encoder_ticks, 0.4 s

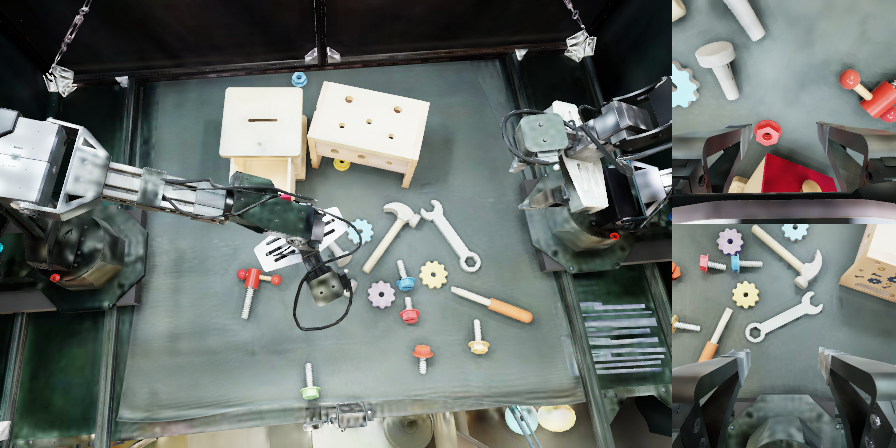R joints -2 -51 44 1 72 -1, -1 -277 232, -1 41 -91, 100 0 0, 53. L joints -7 19 9 9 67 54, -14 71 66, 14 7 -99, -41 91 1, 57. Camera -244 20 825, 33 -2 -94, -8 -100 0
2024,1464,2547,2063,2863,2032,53,1965,2267,2150,2145,2807,2663,57

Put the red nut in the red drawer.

2024,1464,2547,2063,2863,2032,54,2031,2265,2169,2154,2784,2723,52
